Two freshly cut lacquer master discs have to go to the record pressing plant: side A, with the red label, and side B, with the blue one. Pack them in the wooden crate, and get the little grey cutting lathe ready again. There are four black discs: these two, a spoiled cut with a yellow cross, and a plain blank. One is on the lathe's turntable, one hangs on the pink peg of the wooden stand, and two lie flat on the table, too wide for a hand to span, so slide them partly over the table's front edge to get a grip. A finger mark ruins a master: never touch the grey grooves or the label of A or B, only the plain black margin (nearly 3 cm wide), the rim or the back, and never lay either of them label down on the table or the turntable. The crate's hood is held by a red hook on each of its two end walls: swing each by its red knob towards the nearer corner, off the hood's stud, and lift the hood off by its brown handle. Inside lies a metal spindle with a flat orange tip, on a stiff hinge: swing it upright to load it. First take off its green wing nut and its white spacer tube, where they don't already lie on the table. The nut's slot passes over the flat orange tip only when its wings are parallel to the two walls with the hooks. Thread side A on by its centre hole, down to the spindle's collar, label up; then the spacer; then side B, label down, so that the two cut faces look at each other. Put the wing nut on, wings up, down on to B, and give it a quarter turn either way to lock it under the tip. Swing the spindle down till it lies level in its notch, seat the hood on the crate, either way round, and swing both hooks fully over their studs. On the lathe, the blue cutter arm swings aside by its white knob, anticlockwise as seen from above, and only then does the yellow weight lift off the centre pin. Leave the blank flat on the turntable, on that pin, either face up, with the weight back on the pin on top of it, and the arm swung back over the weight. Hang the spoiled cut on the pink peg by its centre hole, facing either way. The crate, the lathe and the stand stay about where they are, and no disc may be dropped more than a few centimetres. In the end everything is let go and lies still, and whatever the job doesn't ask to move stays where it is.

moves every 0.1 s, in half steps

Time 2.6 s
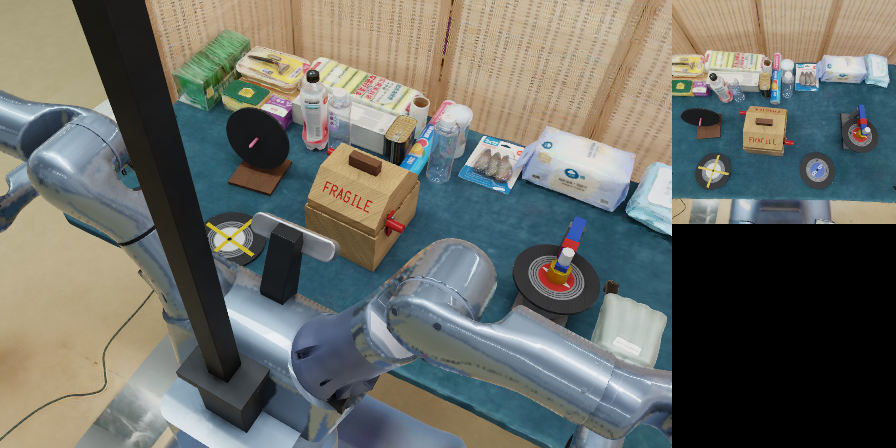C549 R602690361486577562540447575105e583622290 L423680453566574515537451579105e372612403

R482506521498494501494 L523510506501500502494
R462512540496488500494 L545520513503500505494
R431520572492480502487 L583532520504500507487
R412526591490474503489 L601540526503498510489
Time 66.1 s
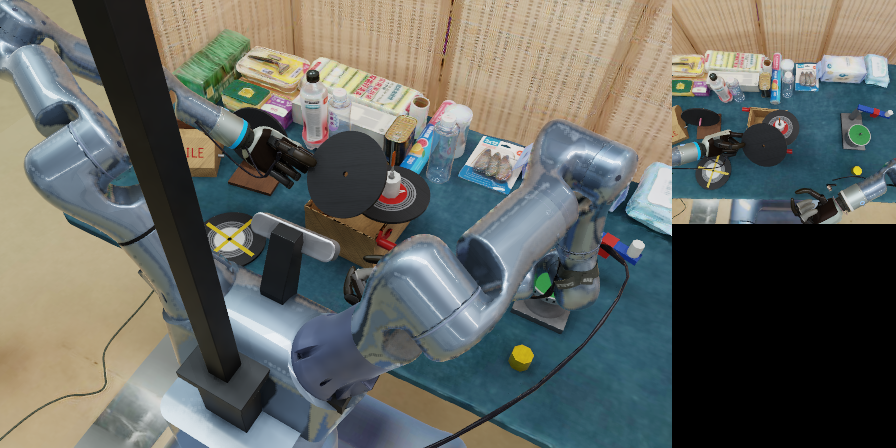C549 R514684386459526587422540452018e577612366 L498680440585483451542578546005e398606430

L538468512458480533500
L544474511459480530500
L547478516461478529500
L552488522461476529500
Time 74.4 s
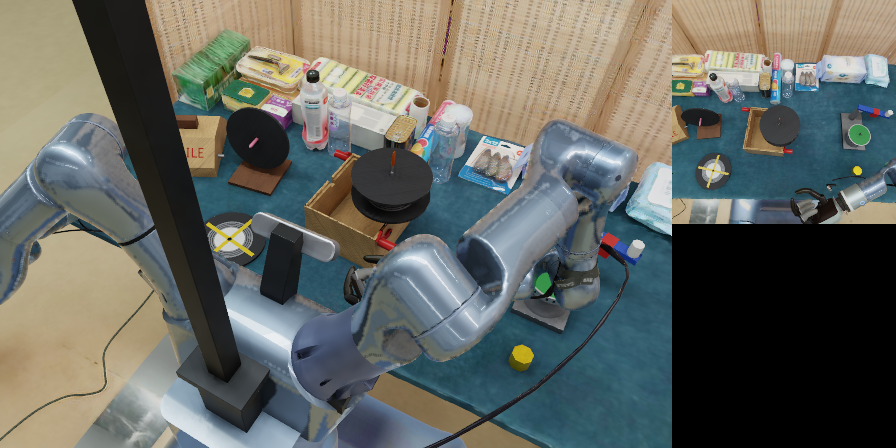C549 R514684386459526587422540452019e577612366 L392739463565576504495500600019e382658369

L506506503500498500470
L500498504500498500495
hold
hold
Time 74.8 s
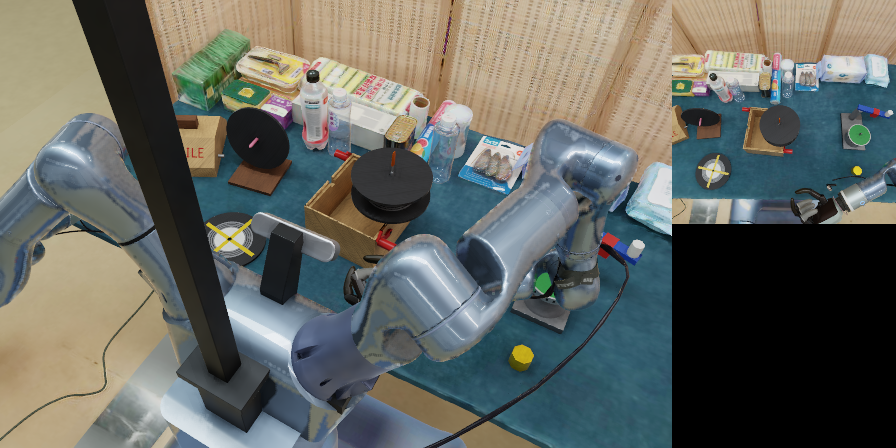C549 R514684386459526587422540452019e577613366 L393739463565576504494500600009e382658369

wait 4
R500496509491504509505 L500490500
R499490521483508515505 L500480500
R497482538471514526507 L497460499
R495478547461518534506 L495448498
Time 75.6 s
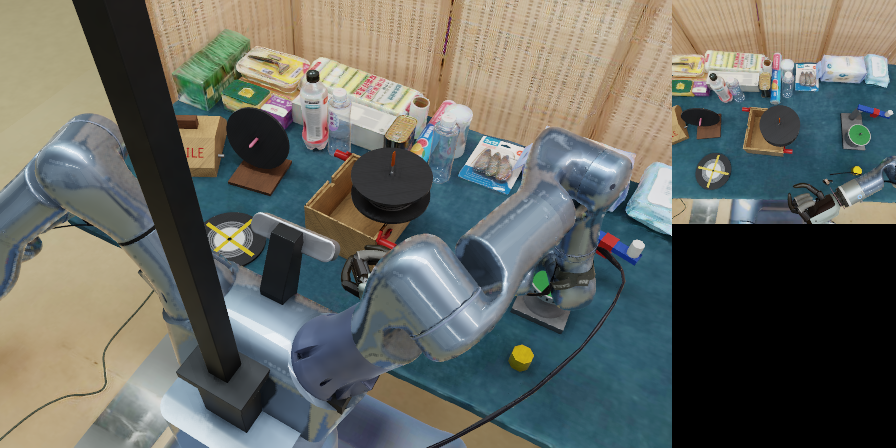C549 R514682391462537585414520453022e576616367 L394733463565576505494499600009e379654367

R495474552460518536507 L537442472482508482496
R495474552460518536506 L580444445464512465496
R495474552460520536506 L596448432458518463496
R497474551459520537506 L597450434456516462496
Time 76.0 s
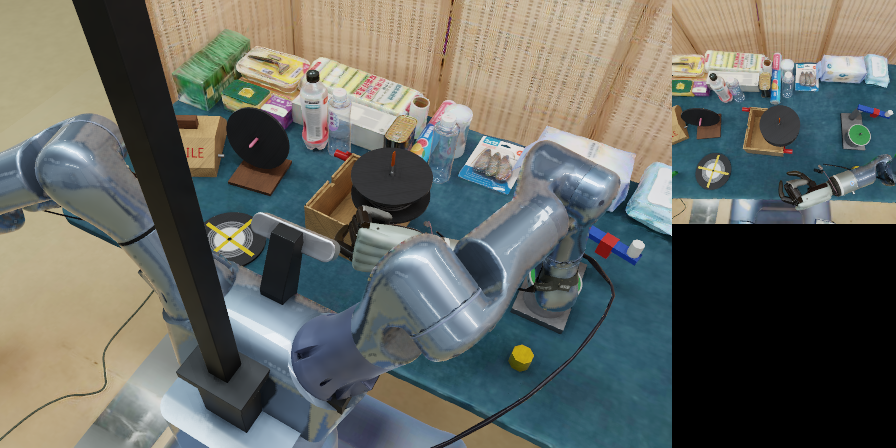C549 R513677402461553575408483465026e576622367 L410721453582555483504525597009e370636373

R498474553459520537505 L602450436457516461496
R496474554460520536500 L605450434457518461496
R497478542470516529500 L605452434456516460496
R498484530477512521500 L608452435456516460496e505486558
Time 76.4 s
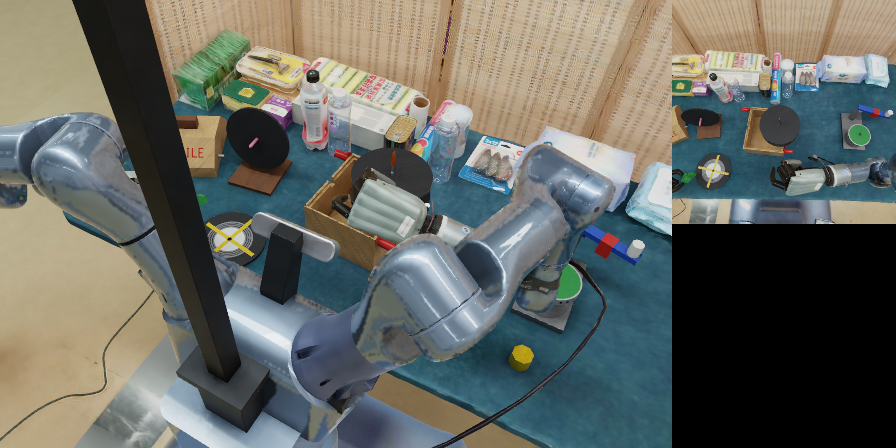C549 R513672411456562565412455484027e575624368 L432711440591518463524550583009e368625387

R498492514488506511500 L610456434455516460496
R500498504 L612458433457516461496
L613458439456514460496
L616458442454512459496
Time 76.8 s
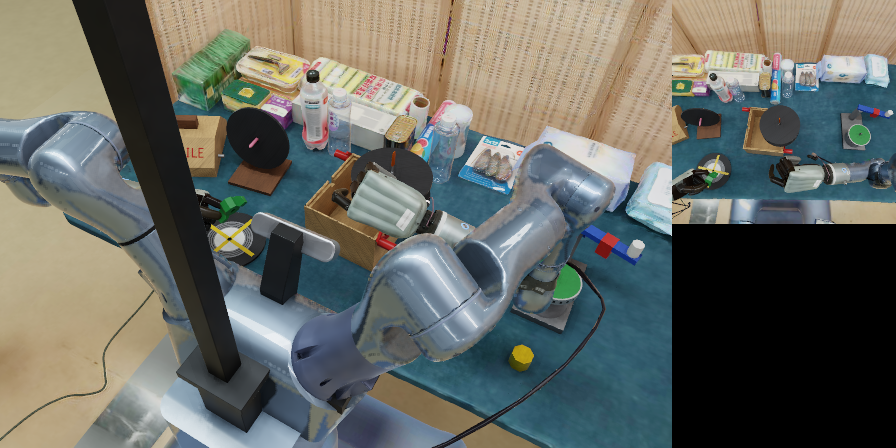C549 R513672413455563564413452487027e575624368 L455702427587477456548564560009e372629398

Re509502491 L618460445455512460496
Re509502491 L619460447455512460496
L621458451454510459496
L623458454454508459496e558594521
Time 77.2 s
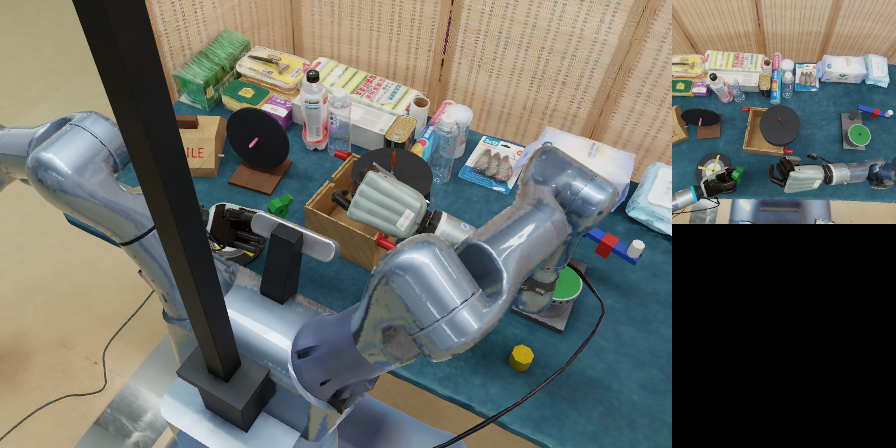C549 R513672412455563563413452487027e576625367 L480694417572439466570563534009e381644406

L624458461454508459496
L626458464456508460496
L597466474466504468496
L570474482476502476496
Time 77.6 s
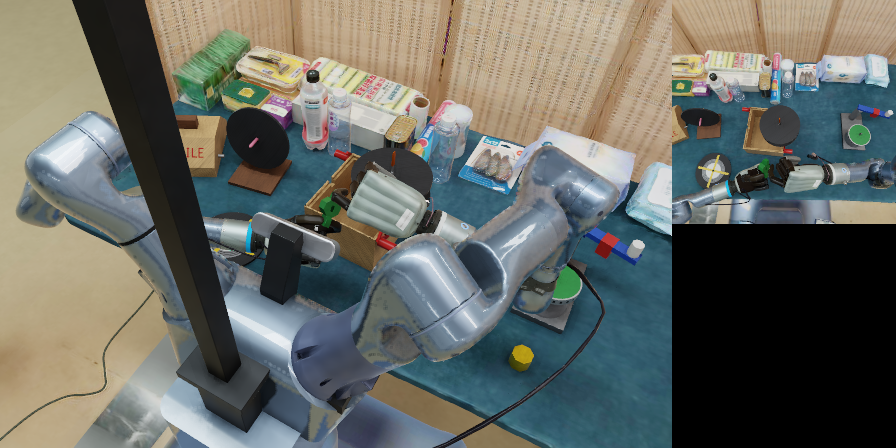C549 R513672413455563564413452487027e576625367 L502686411552416484585550515009e395661408

L533490494488502490496
L512494496
hold
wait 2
R493510513497506504500
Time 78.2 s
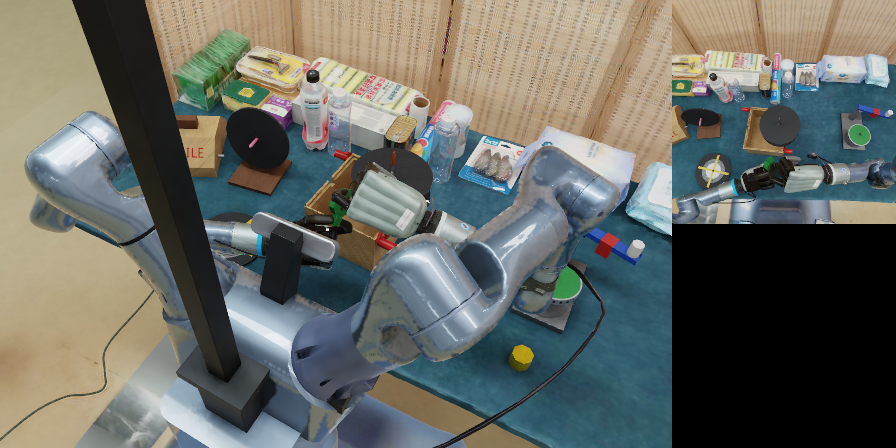C549 R513672413456563564413451488027e576625367 L505685410550414486587548513009e398663408

R486522525496510509500
R482528530496508509500
R481528528497506506500
R488516515499504503470
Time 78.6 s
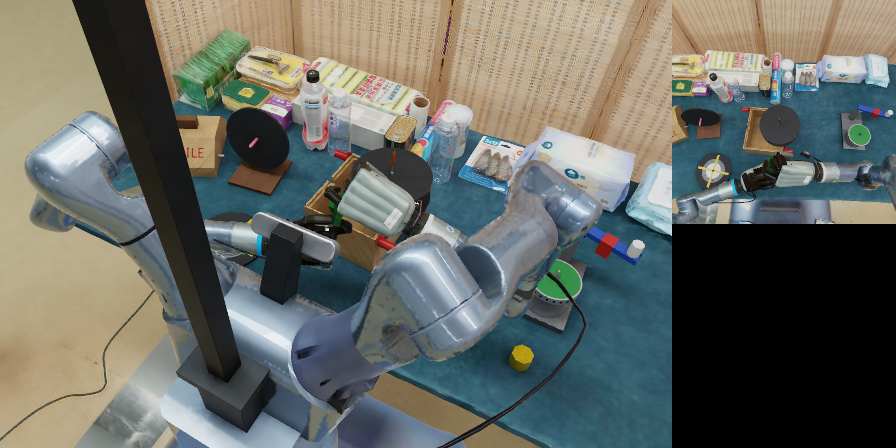C549 R510677418456563564415447493019e574631367 L505685410550414486587548513009e398663408

R496506505500502500470
R500500500500500500494
R500500500500500500495
R500500500500500500495
R500500500500500500495
L500502500500500500532
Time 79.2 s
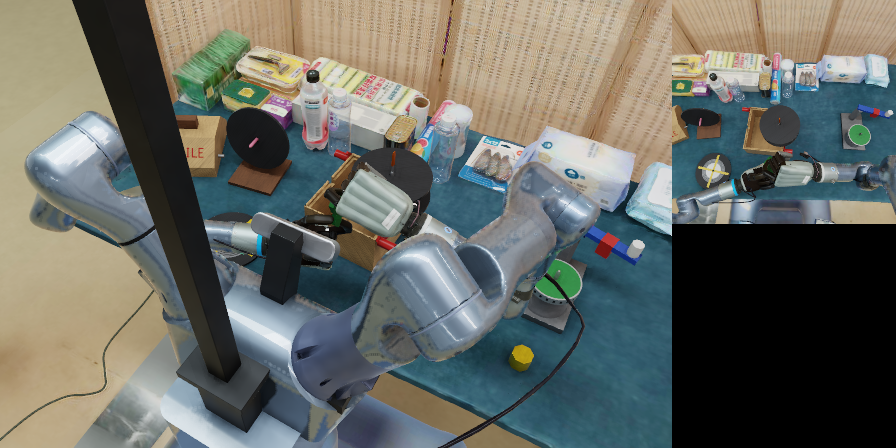C549 R510677418456563565415447494009e573632367 L505685410550414486587549513011e398663408

L499502498500500500532
L499500498500500500518
L500498500500500500505
L492514502
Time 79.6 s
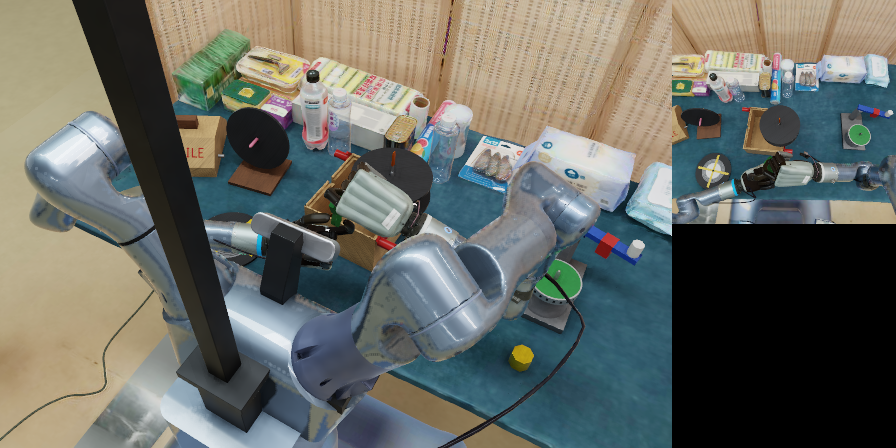C549 R510677418456563565415447494009e573632367 L505686411550415486586549513029e399664408

L482530505
L477540503
L474540502
R502502499489504497495 L487524500
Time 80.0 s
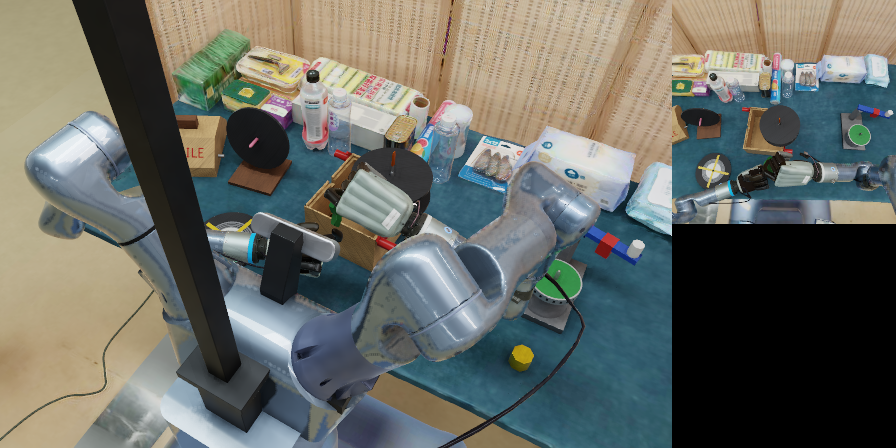C549 R510677418457564564415447495009e574630368 L500694412551415487586550513029e401666407

R504504495478508493495 L498502496
R510504497462514488495 L503496496
R514508502451518485495
R523506515449518484495
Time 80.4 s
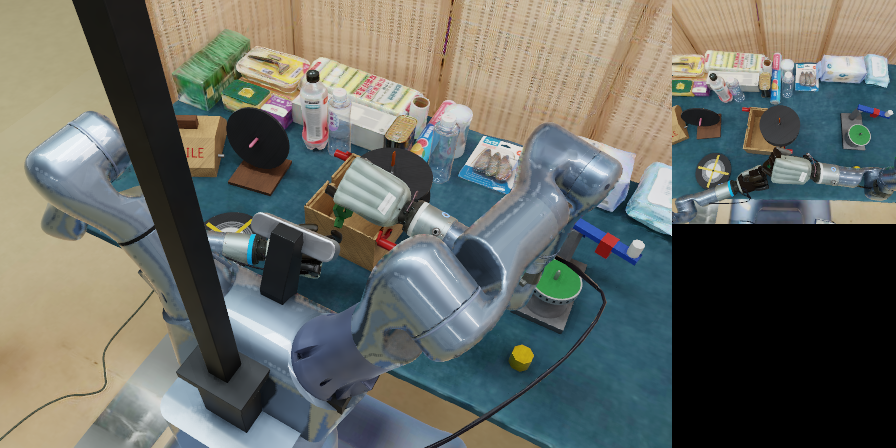C549 R512679419468583546412456517009e574614369 L500694412550415486586549513029e402667407

R531508525448518482495
R541506540450520481495
R546506550450520481495
R554506569451518480495
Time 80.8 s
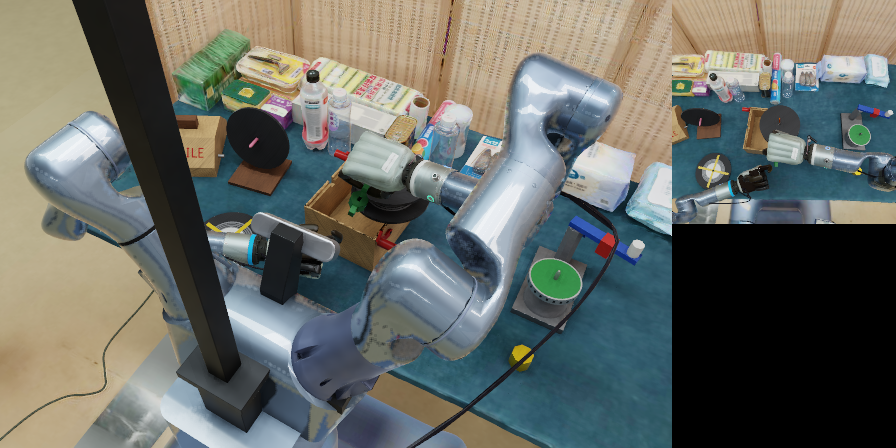C549 R519681426482598512412478543009e565593371 L500694412550415486586549513029e402667407

R560506581452518477495
R554504573465514480495
R544502558477506482495
R524506528488502490495
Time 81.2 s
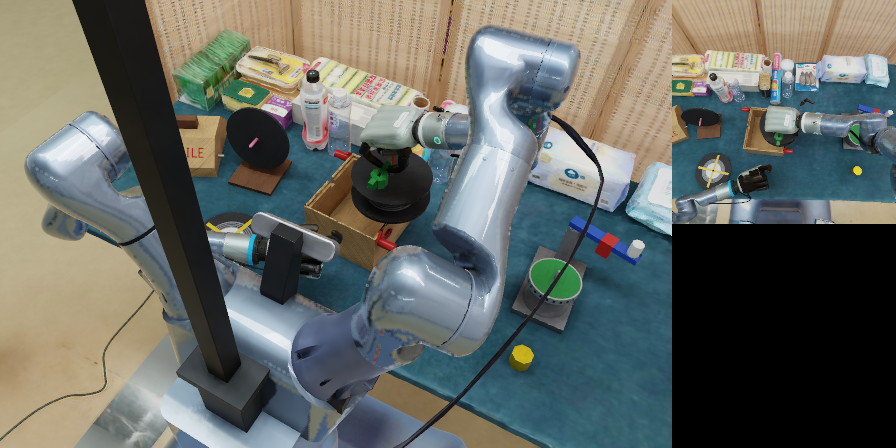C549 R529682439492599489416499554009e555586374 L500694412550415486586549513029e402667407

R507504510
R499504498
hold
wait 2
R502470504496500502495
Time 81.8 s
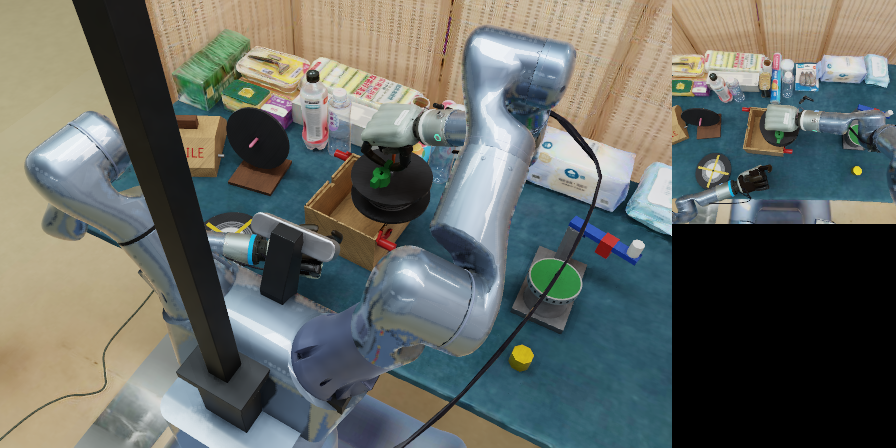C549 R529681439492599487416501554009e554586374 L500694412550415486586549513029e402667407

R506440508495500503495
R527436543498498501495
R541452566
R535492559
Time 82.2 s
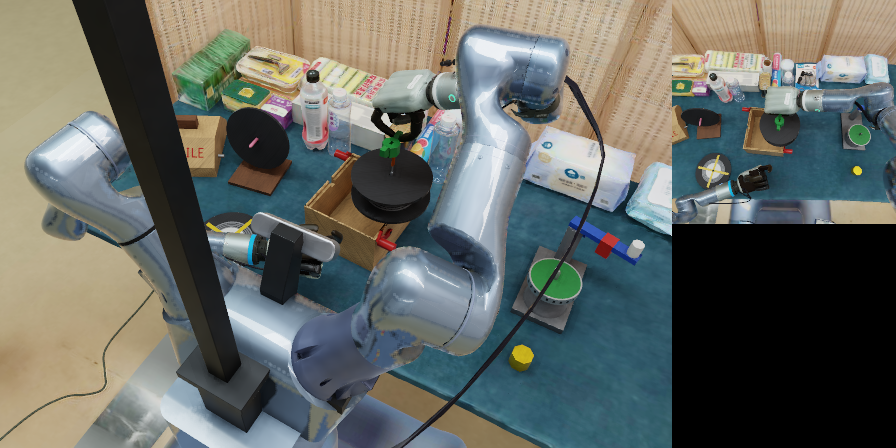C549 R534671448491598485416500555009e553587375 L500694412550415486586549513029e402667407

R516524539504496495495
R504532516
R500524504
R501520502
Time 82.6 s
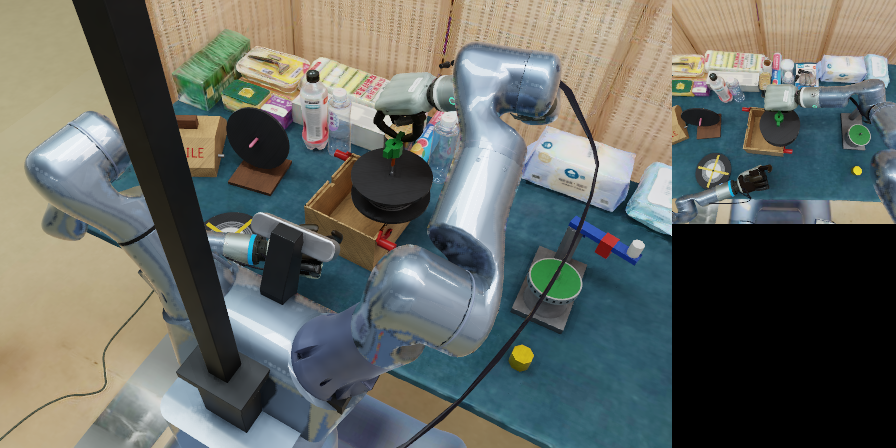C549 R535676452492599486415501553009e553593378 L500694412550415486586549513029e402667407

R503522501
R502522499
R502520499
R500512500
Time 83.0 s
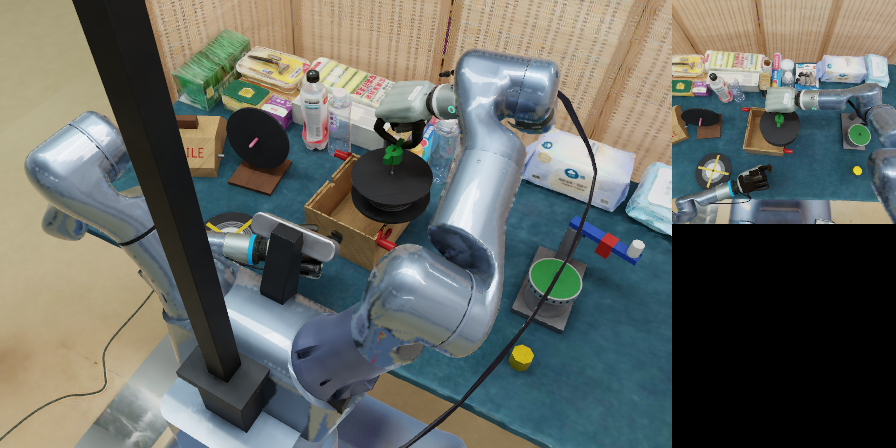C549 R535680452492599486415501553009e554595378 L500694412550415486586549513029e402667407

R500504500
hold
hold
R500512500
R500524500
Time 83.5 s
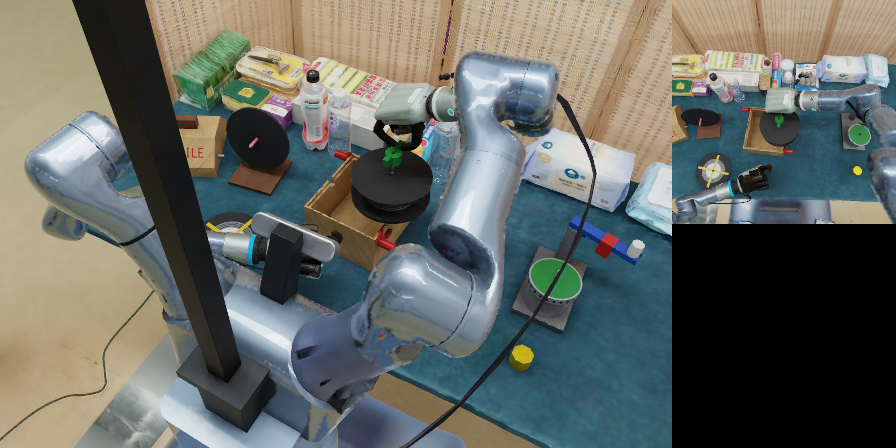C549 R535682452492599486415501553009e554596379 L500694412550415486586549513029e402667407

R502534499500502500495
R502536499
R501532497
R500528500
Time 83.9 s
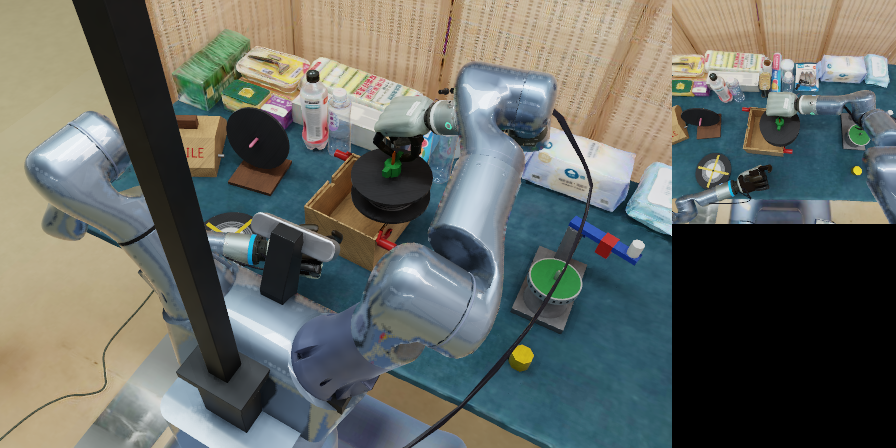C549 R535688452492599486416501554009e555600380 L500694412550415486586549513029e402667407

R500514500501502502531
R500504500501502502531
R502500499498500501518
R503500501500500500506
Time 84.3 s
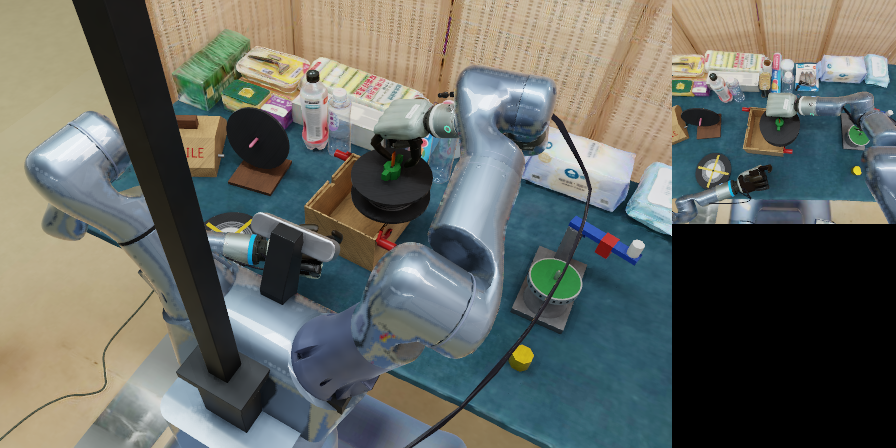C549 R535689452491599486416501554028e555601380 L500694412550415486586549513029e402667407

hold
hold
hold
hold
R512496496
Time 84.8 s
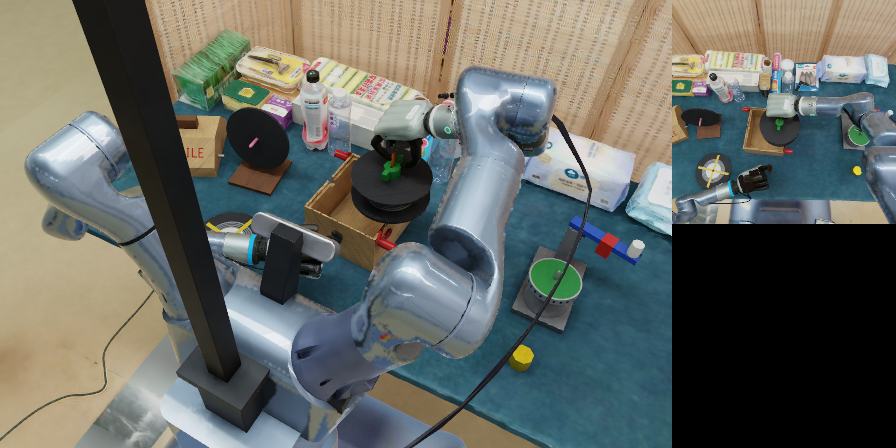C549 R535689452492599486416500554029e556601380 L500694412550415486586549513029e402667407

R522494491
R524496485500522500500
R522498482500544500500
R512496476498556501500
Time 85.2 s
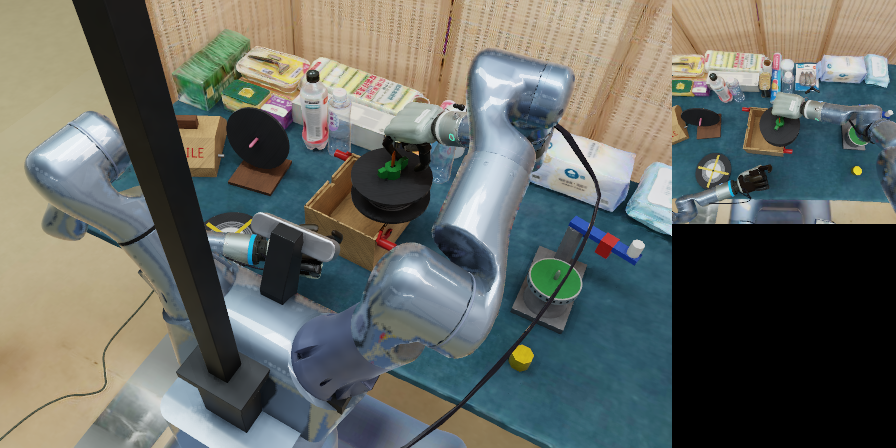C549 R541689449491599490428501569029e557594376 L500694412550415486586549513029e402667407

R509496473499560503500
R500498466497564506500
R499502462497564506500
R491500466498560505500
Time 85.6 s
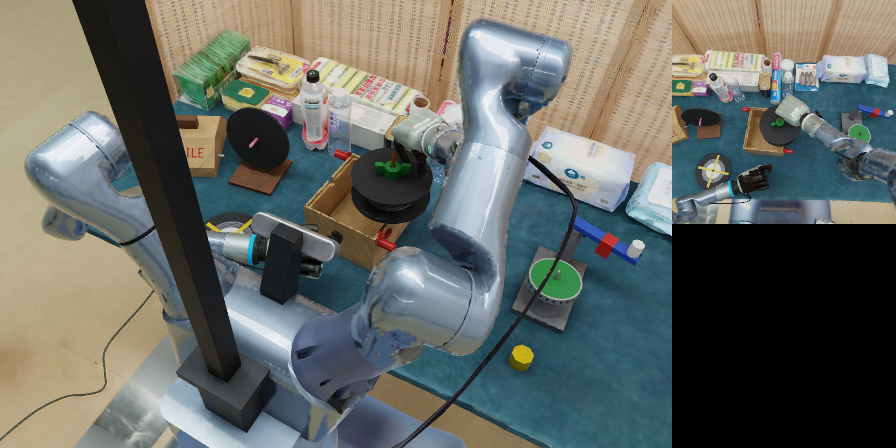C549 R541688443486599495463500593029e551585374 L500694412550415486586549513029e402667407

R491502469497556504500
R493502481498530501500
R498502492500508500500
hold
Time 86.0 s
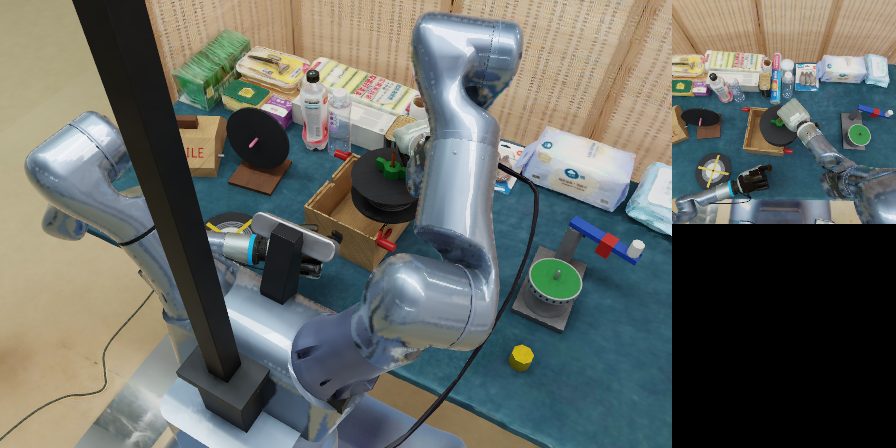C549 R540688440484599497481500598029e541583376 L500694412550415486586549513029e402667407

hold
hold
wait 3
R504498507 L470496516511508508500
R507494514 L439492534521516518500
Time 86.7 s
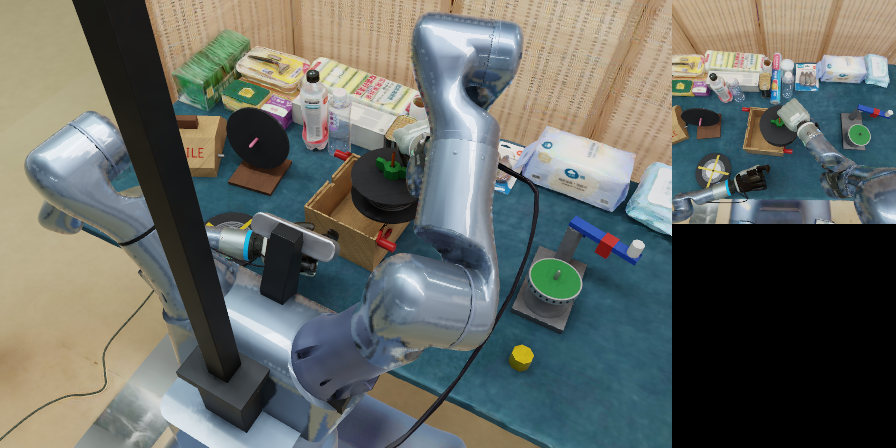C549 R541688441485599497481500598029e541582376 L496693414553417480585551511029e400662410

R507466514 L427480567533514533500
R506442508 L431468583539512541500
R549446481 L454462598544504542500
R595462453 L476460596546498541500
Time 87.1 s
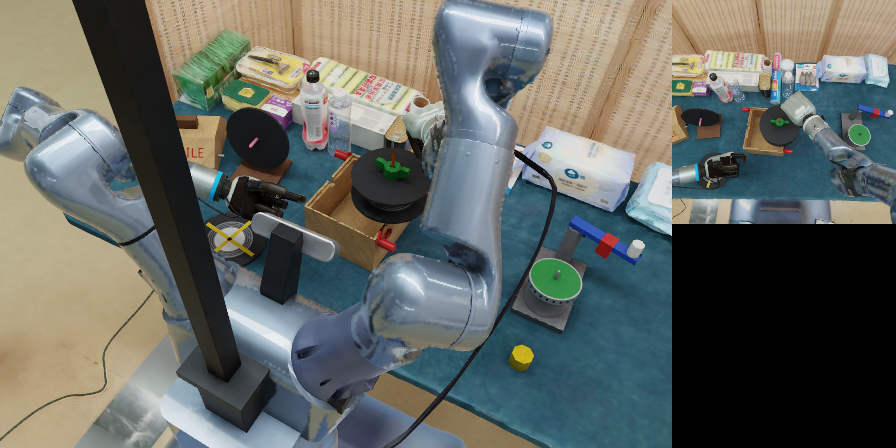C549 R548680439485599497481500598029e547576369 L485687430570443457569568523029e390636422

R615494440 L499458589546492541500
R602514445 L510464585544486542500
R555514467 L524466573544482540500
R519502493 L532470567544480542500
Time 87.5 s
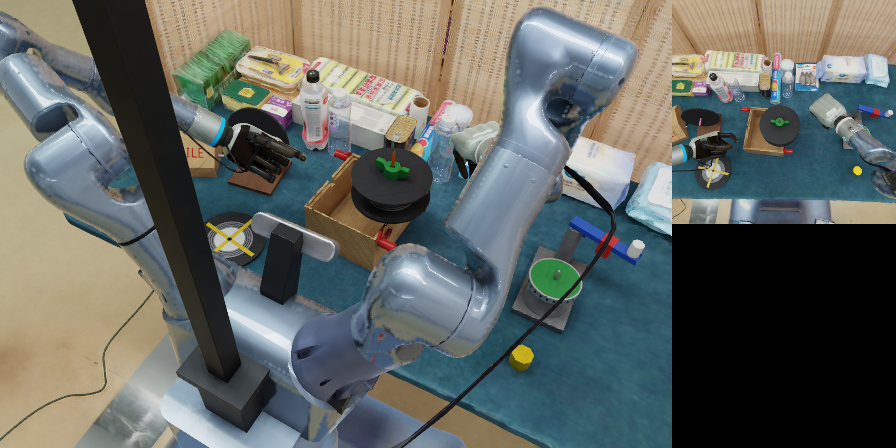C549 R564682430485599496482501598029e561577362 L489679446586481453544574551029e392607426

R497494508 L541474553544478540500
R500496504 L546478546544476540500
R499496503 L554484535540474542500
R499498503 L560484530540472542500
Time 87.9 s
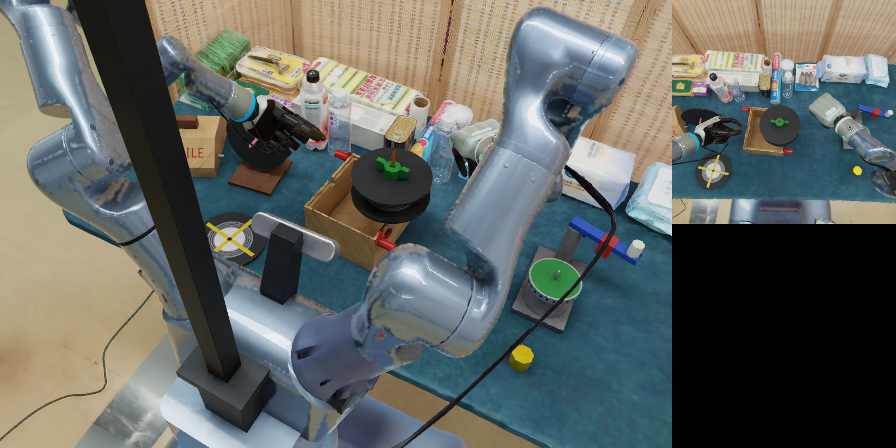C549 R564681430485599497481500598029e561577362 L498676452593513465518567572029e409585427

L567488517541470544500e724404454
L574492509542466550500e751424415
L583498495544464554500e763454373
L588498488546460557500e747496347
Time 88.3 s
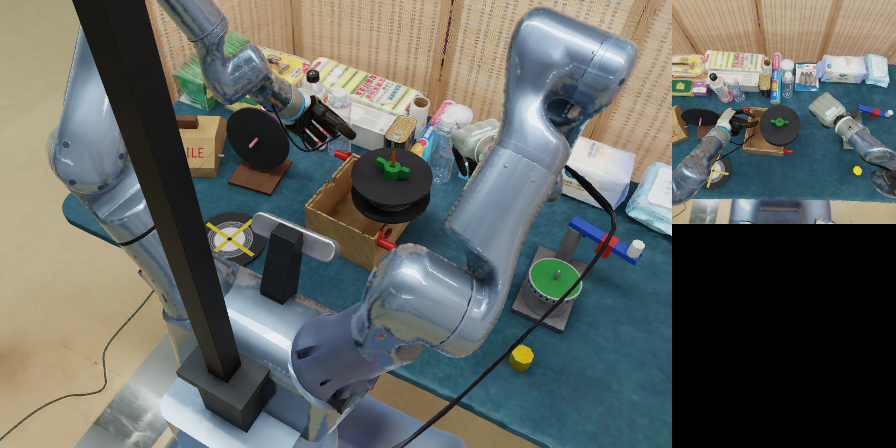C549 R564681430485599497481500598029e561577362 L515675454588546489487547587029e451573416

L588504475540458556500e715540350
L585512456535458554500e688584364
L563520443522466543500e636588398
L530526449507478526500e577572440
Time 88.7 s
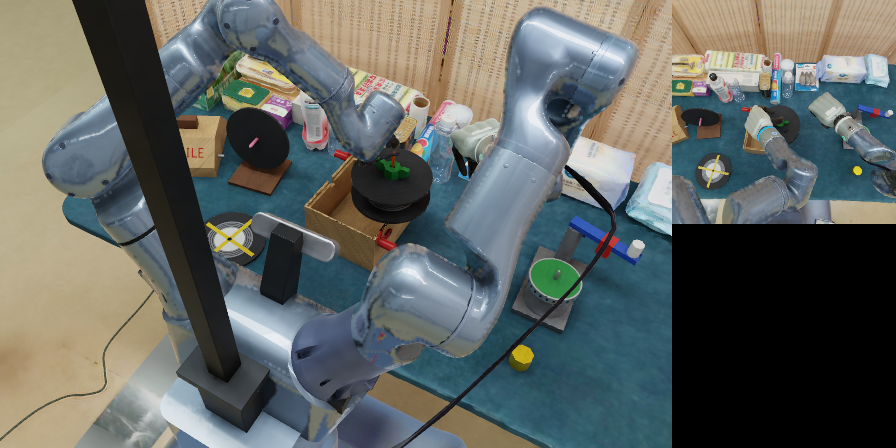C549 R564681430485599497481500598029e561577362 L530676449571569517458521588029e481584396

L501510488504488512500
hold
L496500500
hold
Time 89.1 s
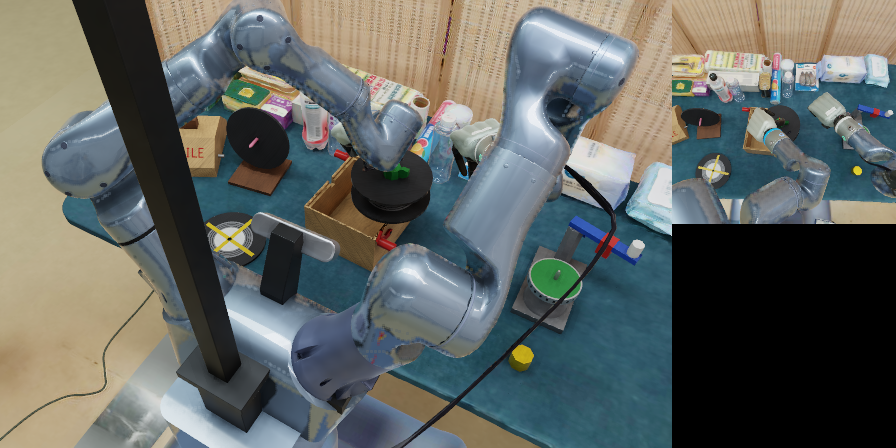C549 R564681430485599497481500598029e561577362 L530676448568571520455519587029e485588393

hold
L504514503
L512530505
L507538510
L500534513
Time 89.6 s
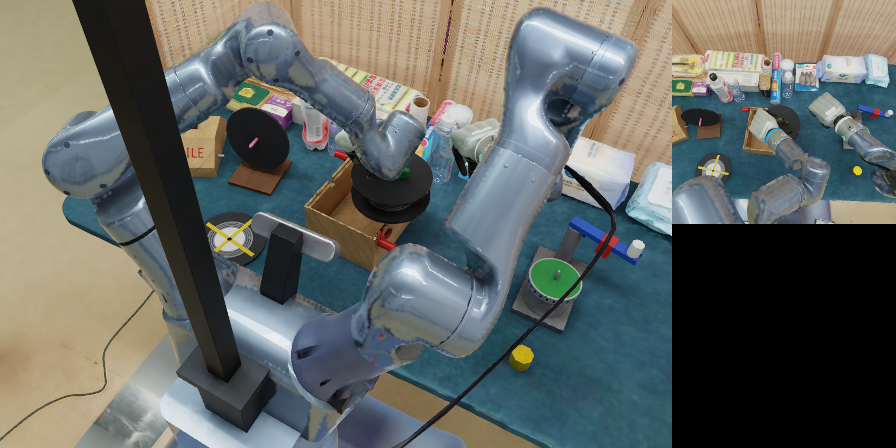C549 R564681430485599497481500598029e561577362 L532682449568570520455519587029e486591394

L478520523498498496500
L459510530495500491500
L444508540492500488500
L437514544490500485500
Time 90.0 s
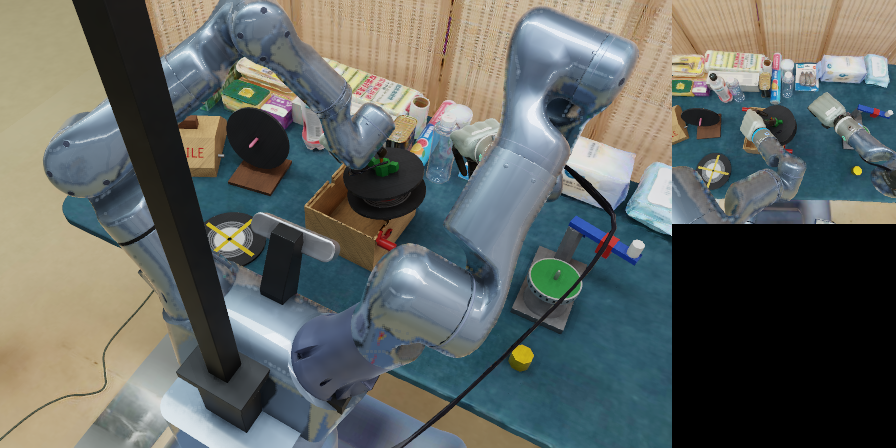C549 R564681430485599497481500598029e561577362 L524685455573566518456526586029e482587400

L437522544489500483500e451478566
L440530540489502483500e453490570
L445538538489502483500
L448546534488502486500
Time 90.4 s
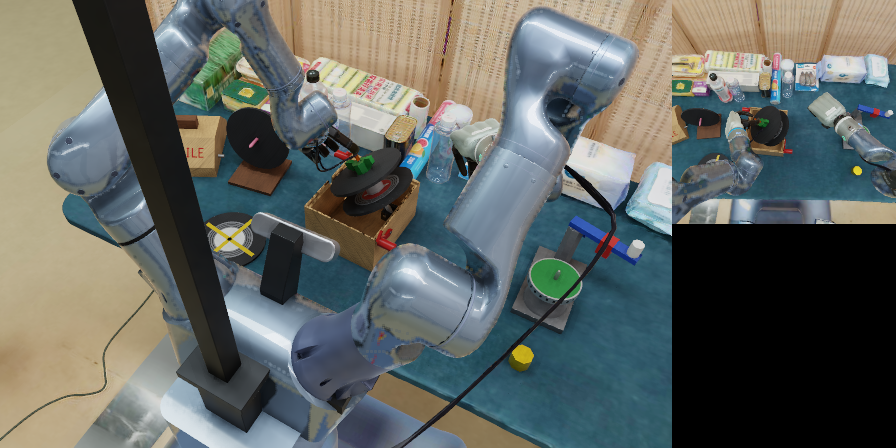C549 R564681430485599497481500598029e561577362 L512692463581556513460538583029e473586413

L450552530488502486500
L454556528490502485500
L457562525490504485500
L459566521489504488500
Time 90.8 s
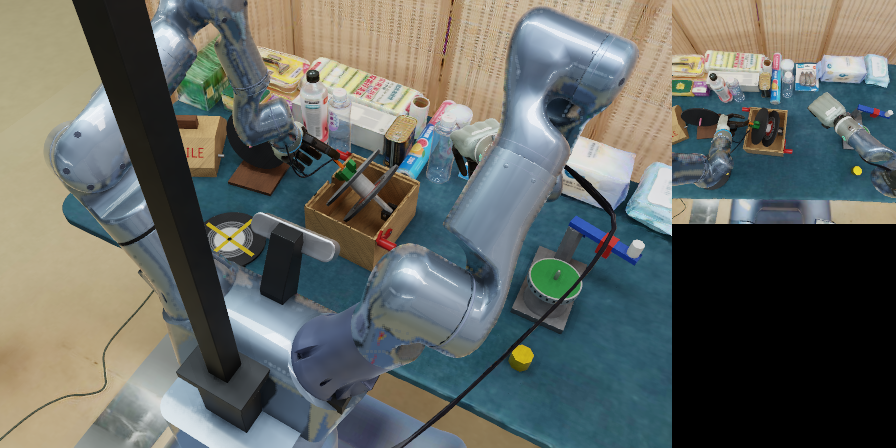C549 R564681430485599497481500598029e561577362 L503703469588547510465549580029e464594426

L466572513489504488500
L476572510488502486500e432574560
L484566504489502488500
L490558503491500487500
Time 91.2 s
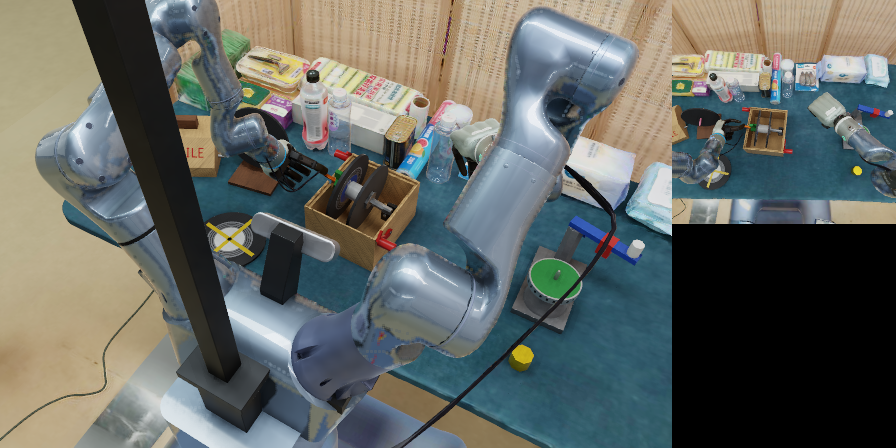C549 R564681430485599497481500598030e561577362 L498716472592539506471558576029e453606436

L498538496494502492500
L498520496
L502506499
L501504497
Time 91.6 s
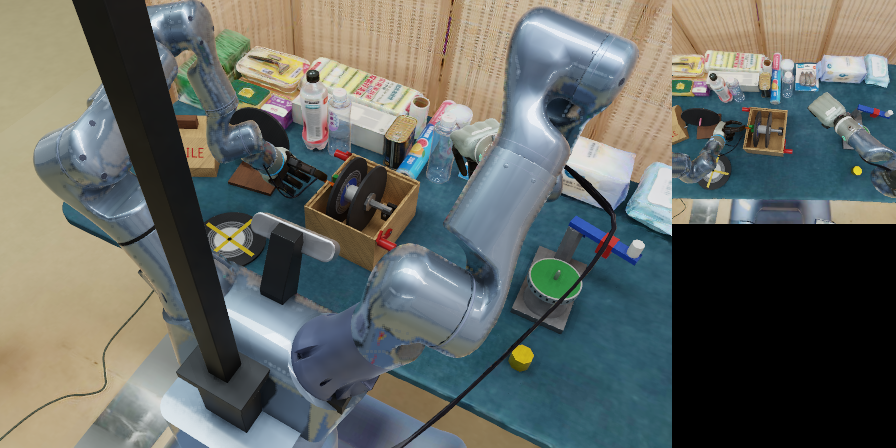C549 R564681430485599497481500598030e561577362 L498720472593537505473559576030e450611438

L501502497
hold
hold
hold
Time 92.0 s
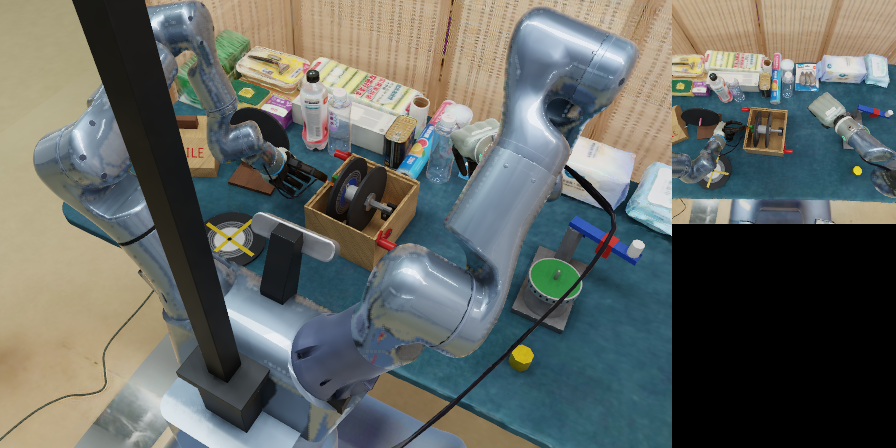C549 R564681430485599497481500598030e561577362 L498720472593537505473560575030e450611438

hold
hold
hold
L496494500
L492484502
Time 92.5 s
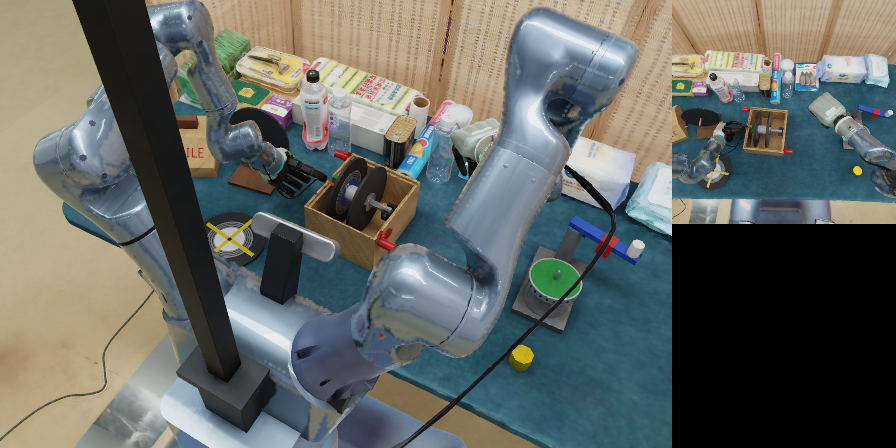C549 R564681430485599497481500598030e561577362 L498720471593537504473560575030e449610438

L469482509
L448482518
L417464505501506520508
L397440493502512539508
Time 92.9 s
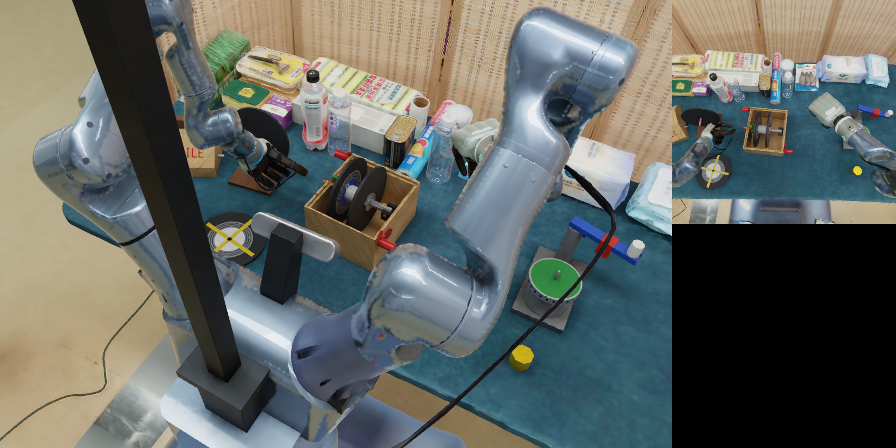C549 R564681430485599497481500598030e561577362 L485714471589546500470557576032e443602438

L387438513505514540509
L382452532507514535507
L375466547509516534508
L383474552508520532507
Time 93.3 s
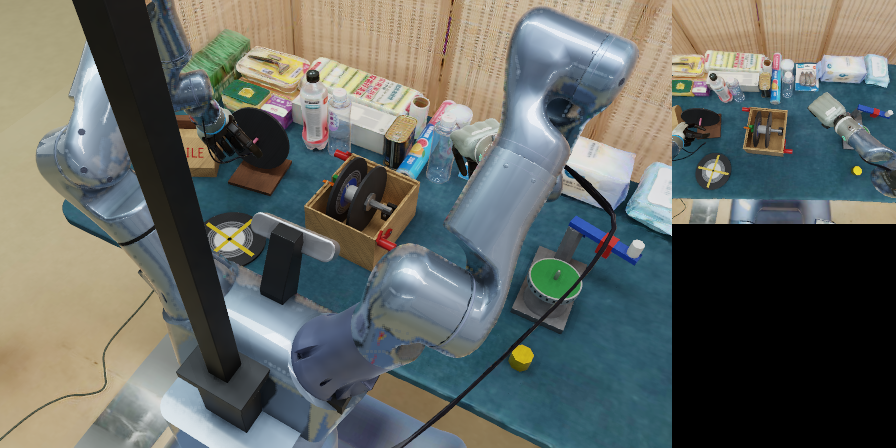C549 R564681430485599497481500598030e561577362 L461706478573568493467545583039e440588433

L384480563508520529507
L381486566510520528506
L383492570514524531508
L386496575517526532507
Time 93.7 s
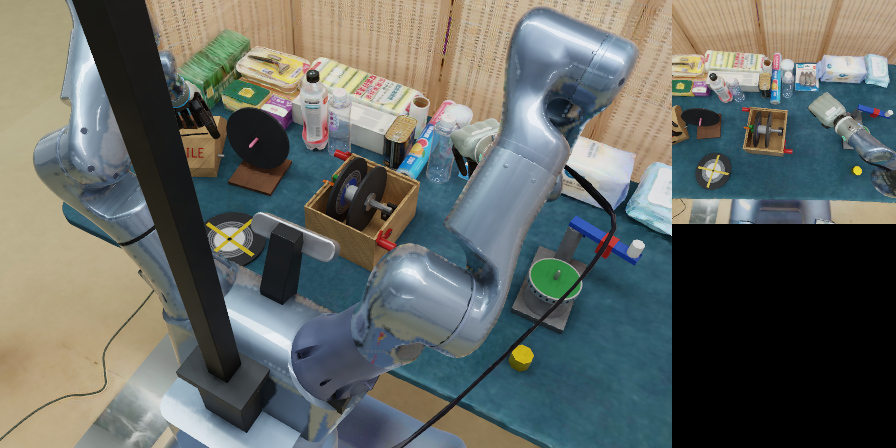C549 R564681430485599497481500598030e561577362 L440703490557581488472533590043e433588433

L393502580519528533505
L398508585521532536500
L423518583524536537500
L439526579527538538500
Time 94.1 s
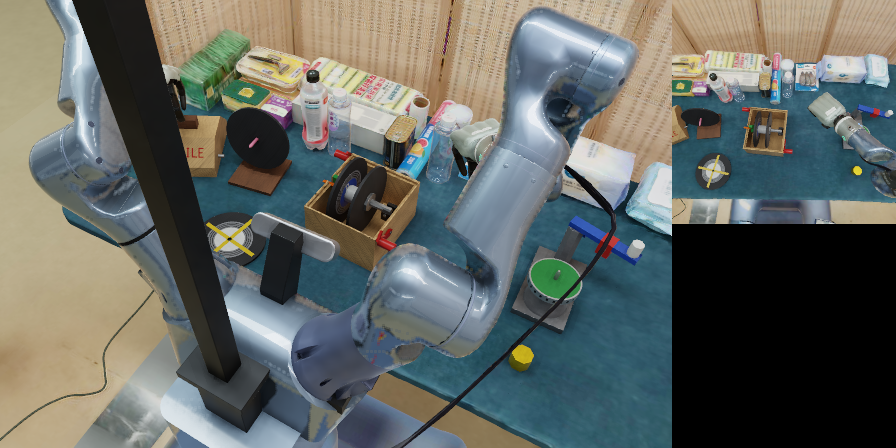C549 R564681430485599497481500598030e561577362 L418706510528596493491510599045e424598438

L465524559522530529500
L479518538515522519500
L490508519507510510500
L496502505
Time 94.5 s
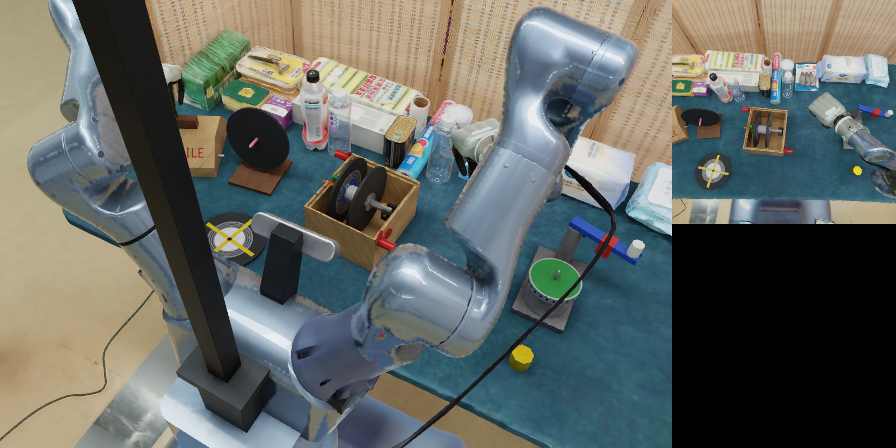C549 R564681430485599497481500598030e561577362 L414709517516599499503500600045e423607440

hold
hold
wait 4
L503520501
L504540500
